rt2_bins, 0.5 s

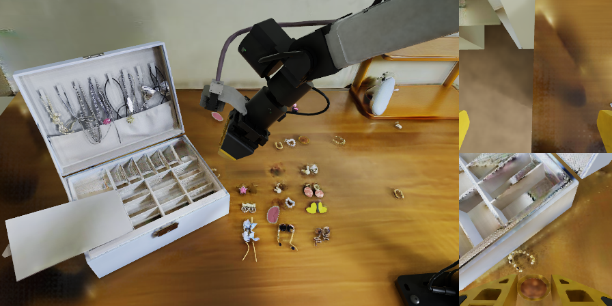R 274 -59 64, -2 61 -79, 97 -17 -15, 23. L 270 445 304, 46 -1 -89, 0 -100 1, 94. Camera -119 -15 453, 69 -10 -71, -9 -99 4

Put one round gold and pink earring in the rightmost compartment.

0 117 156 140 178 105 168 255 128 128 128 128 128 128 0
